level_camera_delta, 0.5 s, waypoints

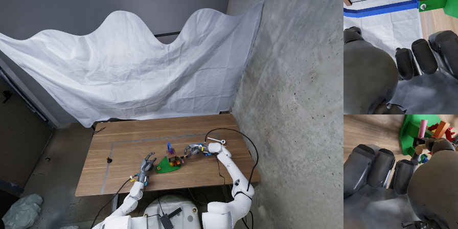R 78 1195 609, -56 61 -56, 28 -50 -82, 11, tips -64 -155 216, -65 -175 218, -31 -144 124, -10 -148 121, 4 -149 111. L -166 1162 580, 86 -28 43, -23 54 81, 76, tips -63 119 229, -62 209 230, -23 143 133, -4 147 129, 11 154 118. Camera 1311, -2 75 67, 100 3 0

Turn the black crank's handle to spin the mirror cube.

R492501523500500500489i500500500m500500500r500500500l500500500 L500500500500500500502t500500500i500499500m500500500l500500500
